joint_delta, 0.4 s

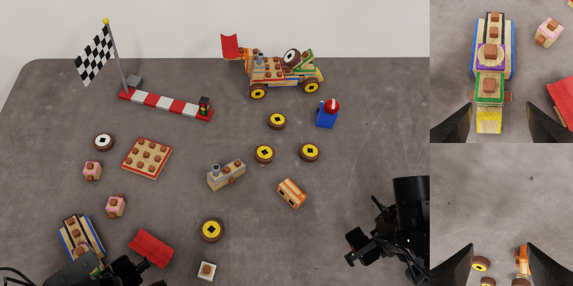R joints 0 57 41 -48 0 151, 238 -308 107, 42 -1 -91, -43 88 -21, 49. L joints -67 78 42 -62 -44 -105, 175 196 86, 58 37 -73, 56 -83 3, 49. Camera 19 -5 714, 58 -3 -81, -4 -100 0

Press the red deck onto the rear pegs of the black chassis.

R500500500500500500501 L631653779430662212520
